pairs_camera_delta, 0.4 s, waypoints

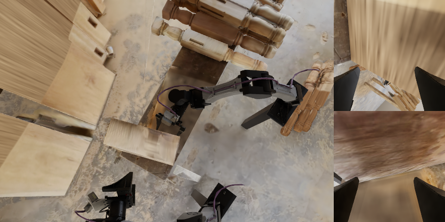R -4 105 1185, -48 88 5, -87 -48 13, 87. L -138 267 998, -2 -71 70, -1 -70 -71, 87. Camera 1239, 0 -21 -98

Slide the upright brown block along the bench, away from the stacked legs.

R: position x=-9 y=+16 z=-7 rotation rx=-0.3 ry=+0.2 rz=-0.2 | L: position x=+0 y=-1 z=+0 rotation rx=+0.0 ry=-0.1 rz=+0.0 grip=+1
